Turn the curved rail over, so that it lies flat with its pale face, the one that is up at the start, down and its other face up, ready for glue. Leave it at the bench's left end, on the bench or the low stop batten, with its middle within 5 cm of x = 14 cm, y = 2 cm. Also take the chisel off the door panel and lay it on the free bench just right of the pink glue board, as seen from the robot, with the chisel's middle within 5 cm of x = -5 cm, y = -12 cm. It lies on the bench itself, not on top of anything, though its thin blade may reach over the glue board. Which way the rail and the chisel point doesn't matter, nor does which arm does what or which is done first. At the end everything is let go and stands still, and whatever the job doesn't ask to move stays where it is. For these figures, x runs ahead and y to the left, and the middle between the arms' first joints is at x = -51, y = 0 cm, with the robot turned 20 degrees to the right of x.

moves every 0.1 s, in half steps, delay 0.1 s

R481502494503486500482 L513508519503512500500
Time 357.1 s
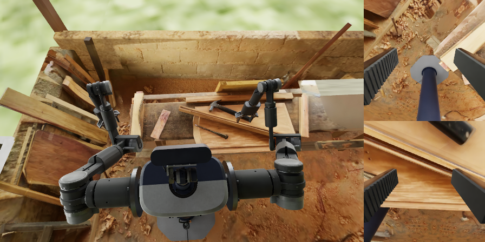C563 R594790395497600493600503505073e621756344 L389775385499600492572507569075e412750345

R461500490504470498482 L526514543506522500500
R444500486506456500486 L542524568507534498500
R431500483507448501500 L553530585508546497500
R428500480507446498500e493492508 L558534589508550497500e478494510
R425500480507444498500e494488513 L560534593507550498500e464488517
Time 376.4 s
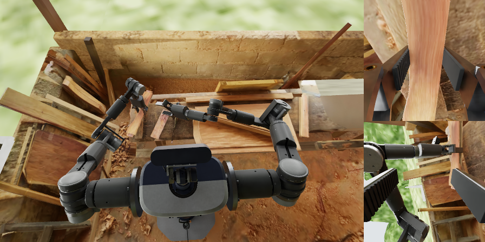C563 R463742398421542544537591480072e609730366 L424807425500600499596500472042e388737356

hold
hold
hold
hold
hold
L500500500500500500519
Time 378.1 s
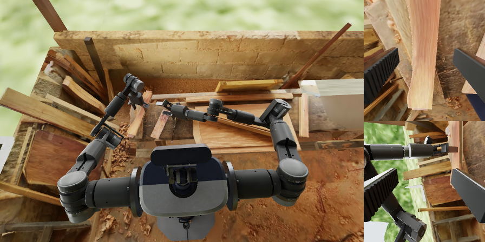C563 R463742398421542544537591479072e609729366 L424793425499600499596500472073e387733358

L500446506
L500472503
L500492503
Le510502501
hold
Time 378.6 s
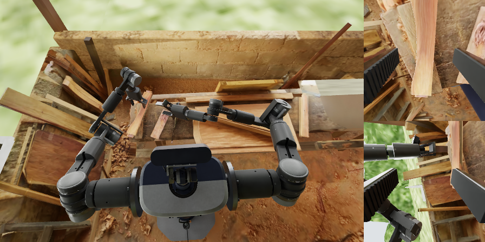C563 R463742398421542544537591479072e609729366 L424786426500600500596500472073e387729360

hold
hold
hold
hold
hold
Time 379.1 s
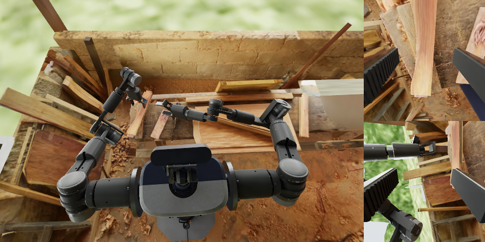C563 R463742398421542544537591479072e609729366 L424786426500600500596500472073e388729360

hold
hold
hold
hold
hold
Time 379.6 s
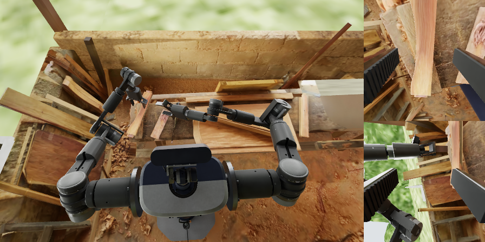C563 R463742398421542544537591479072e609729366 L424786426500600500596500472073e388730360

hold
hold
hold
hold
hold
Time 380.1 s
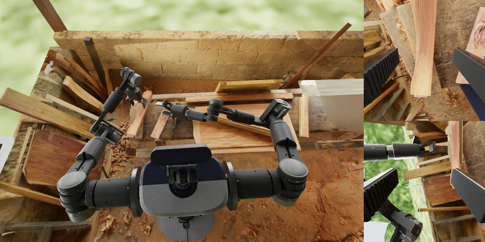C563 R463742398421542544537591479072e609729366 L424786426500600500596500472073e388730360

done
